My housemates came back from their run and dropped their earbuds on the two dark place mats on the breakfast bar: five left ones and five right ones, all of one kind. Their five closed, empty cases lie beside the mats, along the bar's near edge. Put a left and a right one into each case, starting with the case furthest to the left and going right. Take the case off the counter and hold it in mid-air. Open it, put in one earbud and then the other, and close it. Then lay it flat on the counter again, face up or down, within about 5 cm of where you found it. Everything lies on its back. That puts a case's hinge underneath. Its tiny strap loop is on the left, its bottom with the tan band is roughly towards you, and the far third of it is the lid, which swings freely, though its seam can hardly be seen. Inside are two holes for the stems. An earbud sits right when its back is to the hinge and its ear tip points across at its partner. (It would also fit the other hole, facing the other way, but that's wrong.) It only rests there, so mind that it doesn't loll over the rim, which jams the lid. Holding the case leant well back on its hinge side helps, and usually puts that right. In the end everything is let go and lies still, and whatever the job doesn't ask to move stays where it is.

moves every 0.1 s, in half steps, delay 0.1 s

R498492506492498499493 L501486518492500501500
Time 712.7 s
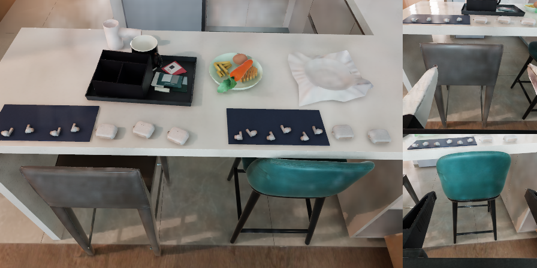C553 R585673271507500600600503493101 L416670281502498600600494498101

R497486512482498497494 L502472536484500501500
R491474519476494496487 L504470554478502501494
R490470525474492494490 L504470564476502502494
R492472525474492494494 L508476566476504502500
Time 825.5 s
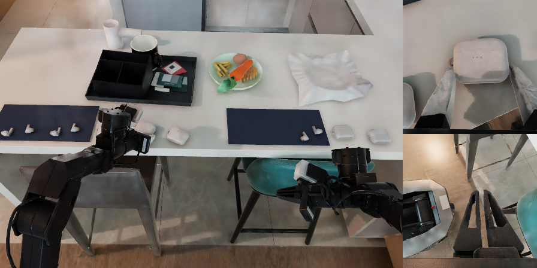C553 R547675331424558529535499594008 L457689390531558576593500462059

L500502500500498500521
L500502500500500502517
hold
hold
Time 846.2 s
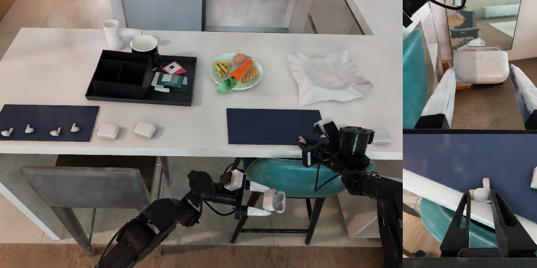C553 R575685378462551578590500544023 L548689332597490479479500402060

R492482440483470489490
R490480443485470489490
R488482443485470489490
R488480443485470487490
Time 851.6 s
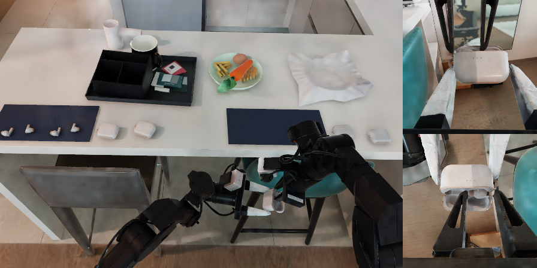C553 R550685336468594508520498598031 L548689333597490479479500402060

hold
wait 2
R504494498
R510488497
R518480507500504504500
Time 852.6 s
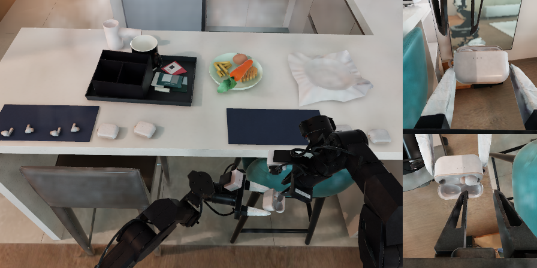C553 R554681339464593511529500596030 L548689333597490479479500402060

R547486537509534517500
R544484535509534517500
R543486537511532517500
R545490537513532515504
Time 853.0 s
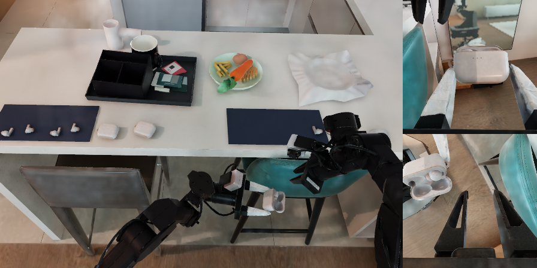C553 R563679348456585528553500585030 L548689333597490479479500402060

R545490537513534515500
R545490537515532515500
R545492539515532515500
R545494537515532513500
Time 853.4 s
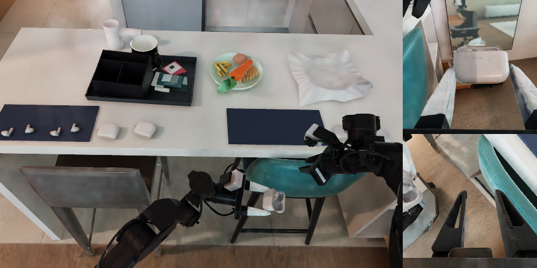C553 R570678355456578543569499572033 L548689333597490479479500402060

R545494537517532513500
R543494537517532511500
R543494537517532511500
R541496539519532509500
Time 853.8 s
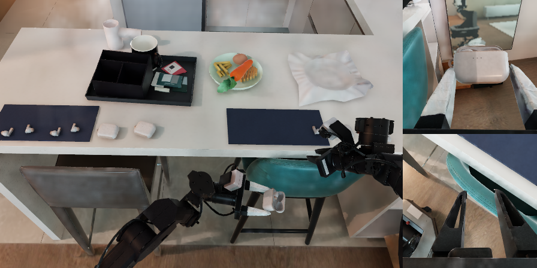C553 R578677364462567563585500552033 L548689333597490479479500402060

R543498539518532507500
R541500539518532507500
R539500539520532507500
R537506542520532505500
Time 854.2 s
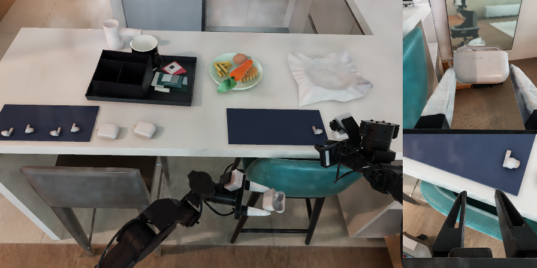C553 R585676372473557578594499533033 L548689333597490479479500402060

R533512540516530505500
R518514523508518503500
R509516521508514501500
R506512528510516501500
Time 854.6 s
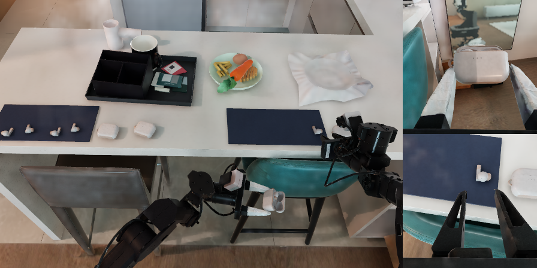C553 R592676379487547587599499515033 L548689333597490479479500402060

R502516528510516501500
R499518518506510502500
R497518512
R499516510
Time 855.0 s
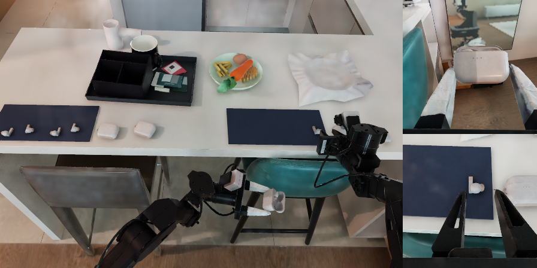C553 R593678384495542591600500505033 L548689333597490479479500402060

R499514510
R497512510
R497510510
R497510510
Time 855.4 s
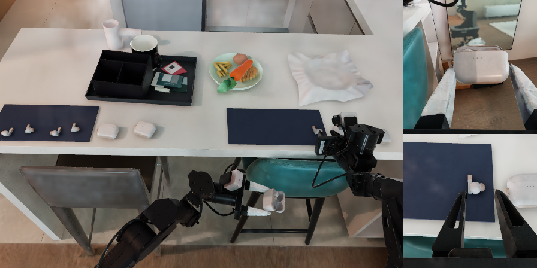C553 R593680385495542591600500505033 L548689333597490479479500402060

R498506506
R498502504
hold
hold
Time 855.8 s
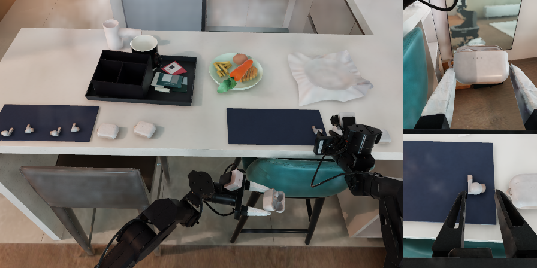C553 R593682386495542591600500505033 L548689333597490479479500402060

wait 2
R497514510
R495528520500502500500
R496540524
R495540522
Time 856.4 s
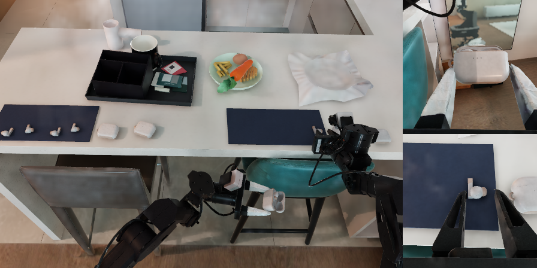C553 R592684389496541591600500504033 L548689333597490479479500402060

R499526516
R501514510
R500506506
R500504504500500500466
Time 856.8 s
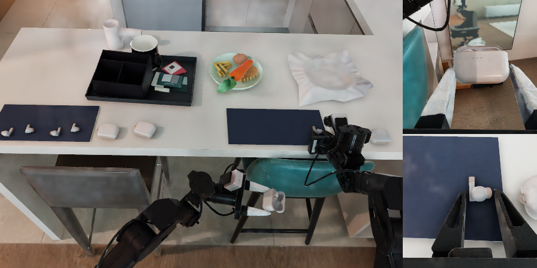C553 R592688392496542591600500504033 L548689333597490479479500402060

R500504502500500500466
R500504500500500500477
R500504498498500500477
R500504498498500500477
R500496500
R500490500
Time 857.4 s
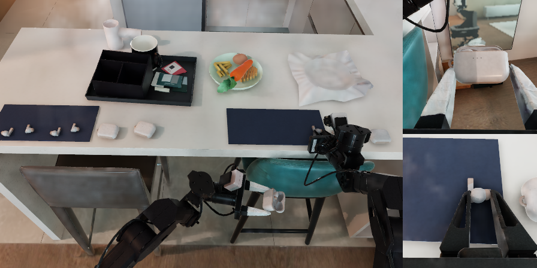C553 R592688392496541591600500504024 L548689333597490479479500402060

R500476500
R500466498
R500472498
R500478500
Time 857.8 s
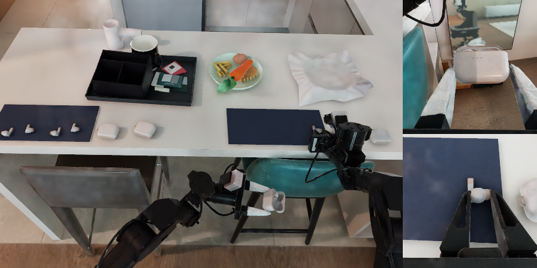C553 R592686392496543590600500504024 L548689333597490479479500402060

R500488500
R500494500
R500494500
R500492500
R500494500
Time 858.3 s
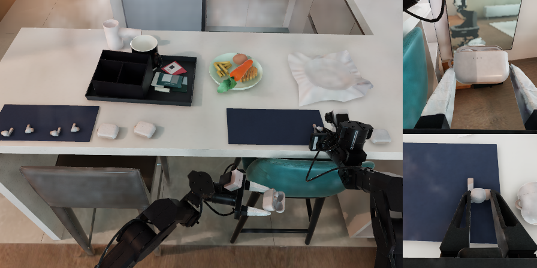C553 R592686392496543590600500504024 L548689333597490479479500402060

R500494500
hold
hold
hold
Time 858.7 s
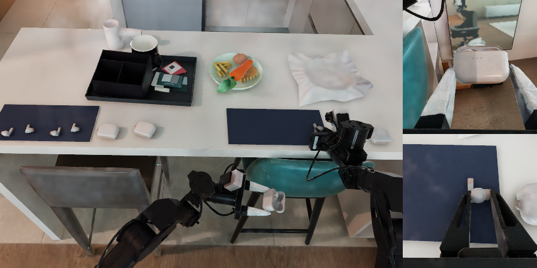C553 R592685392496542591600500504023 L548689333597490479479500402060

hold
R495498484496492500490
R490496467492482499490
R488492447488474497490
R490492437484472497490
R492490434482470497490
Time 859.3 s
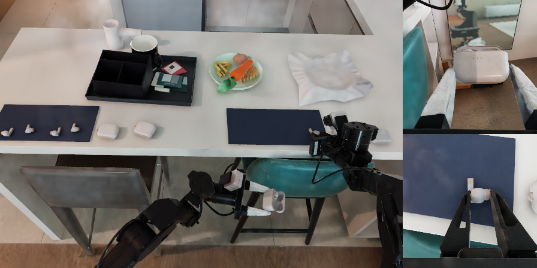C553 R587684384481549585597500522023 L548689333597490479479500402060

R488488435484470495490
R486488437484470495490
R482488437484470495490
R482486439483470493490
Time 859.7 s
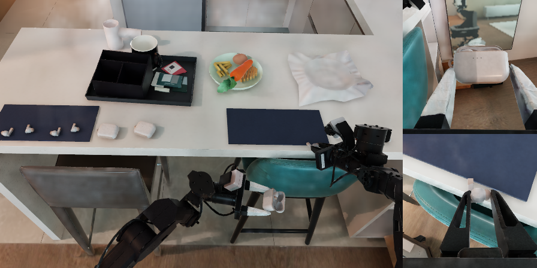C553 R582683371464560571589500545023 L548689333597490479479500402060

R480482441485470493490
R478480441487470493490
R478482441487470491490
R474482444487470489490
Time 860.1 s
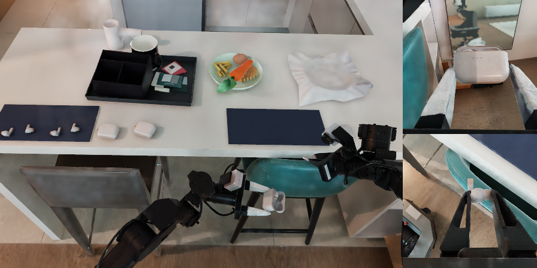C553 R578681360455569557579500562023 L548689333597490479479500402060

R470482444487468489490
R466482444487466489490
R464484444489468489490
R462486446489468489490
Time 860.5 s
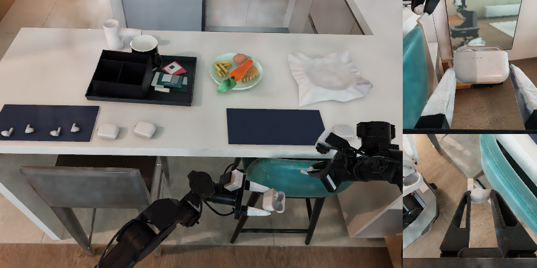C553 R571677347450578538560500580023 L548689333597490479479500402060

R462488444489468487490
R460492447491468485490
R458498447493466484490
R472498468495480492490
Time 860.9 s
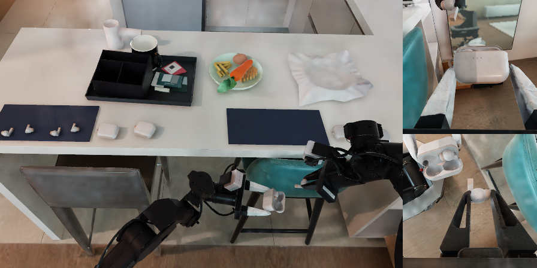C553 R564676336452585521540500592023 L548689333597490479479500402060

R476504474496484494490
R476510474497480490490
R470510470495478490490
R479506481498486494490
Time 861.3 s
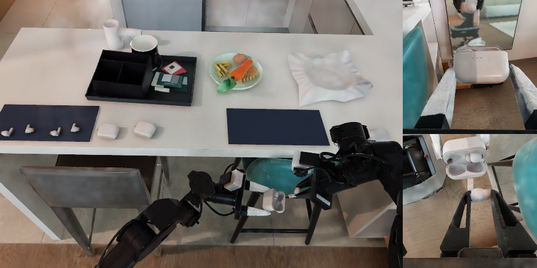C553 R560677332454588515530500595023 L548689333597490479479500402060

R485512491498494496490
R488516495500496498490
R485516493498494498490
R489514493
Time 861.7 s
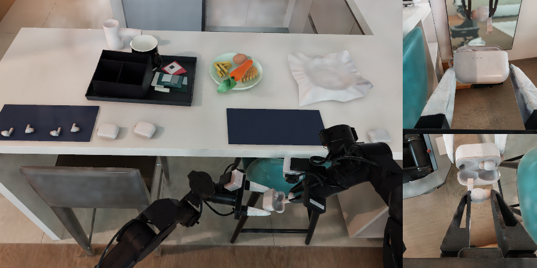C553 R556679330456589511525500597023 L548689333597490479479500402060

R490514495498496498490
R490516495
R490516495498496498490
R492514495
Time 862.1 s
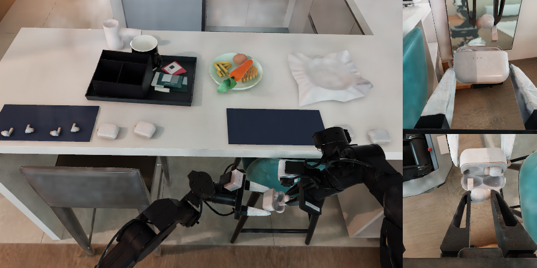C553 R554680329456589510523500597023 L548689333597490479479500402060

R496508496
R500506498
R500504500
R500504498
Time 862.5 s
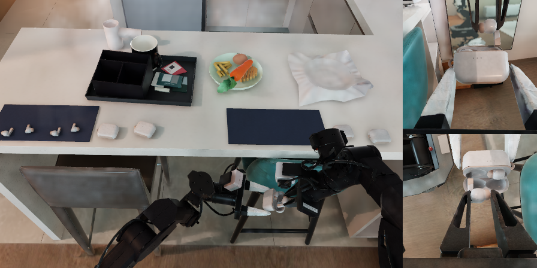C553 R553681329456590509522501598023 L548689333597490479479500402060

R500504498
R500504500
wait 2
R496506500
R494510502
R490512501
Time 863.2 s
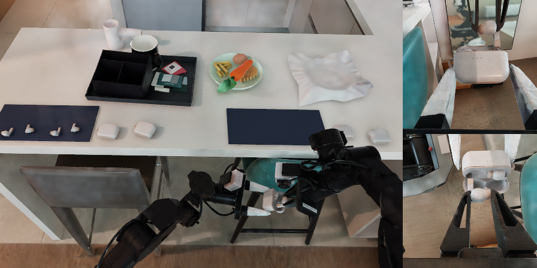C553 R553682329456590509522501598023 L548689333597490479479500402060

R490512501
R492514497
R493514492
R492512495500500496490
